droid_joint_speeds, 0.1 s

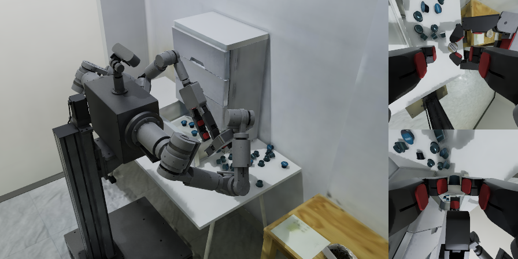R joints 148 -78 61 101 68 -104 -29, 436 -124 171, 15 61 -78, -99 5 -16, 14. L joints -146 -102 141 -96 -52 94 -74, 419 -88 225, 7 -60 -79, -19 -79 58, 106. Camera -550 -1267 1316, 49 67 -56, 81 -59 0

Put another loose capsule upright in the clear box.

[0.00, 0.00, 0.00, 0.00, 0.00, 0.00, -0.01, 0.95, 0.02, -0.08, 0.08, 0.03, 0.06, -0.05, -0.06, 0.00]
